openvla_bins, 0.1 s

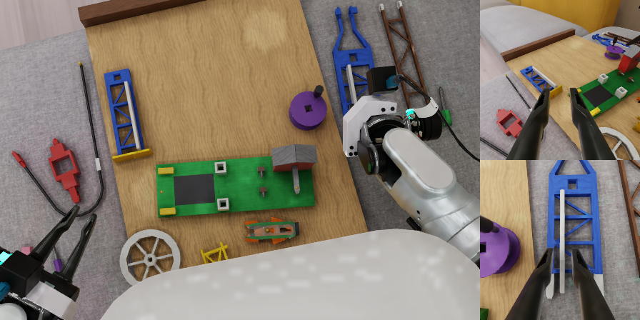R 181 -77 769, -8 -44 89, 99 -11 4, 17. L -193 72 627, 42 -80 42, 90 43 -8, 18. Camera 781, 0 -20 -98

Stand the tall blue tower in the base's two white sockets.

128 128 129 128 128 128 111 128 128 128 128 128 128 122
